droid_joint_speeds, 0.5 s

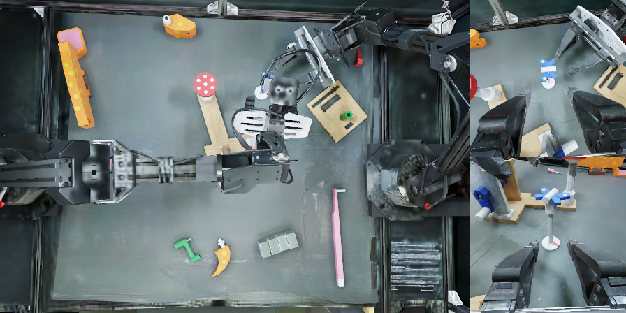R joints -68 33 24 76 80 -147, 246 -146 54, -47 83 -28, 87 49 -1, 38. L joints 3 50 -50 -135 -86 94, 176 -100 134, 71 -5 -70, -7 -100 -1, 49. Camera 10 10 846, 5 -6 -100, 1 -100 6

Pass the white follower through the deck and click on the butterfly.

[0.00, 0.00, 0.00, 0.00, 0.00, 0.00, 0.40, 0.00, 0.01, -0.02, 0.00, -0.01, 0.02, 0.21]
